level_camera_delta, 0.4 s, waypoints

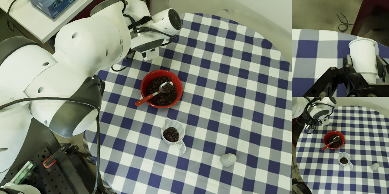R -116 883 549, -62 77 17, 26 1 96, 41. Camera 928, 0 93 36, 100 0 0

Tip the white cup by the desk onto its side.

R514524508505501516460
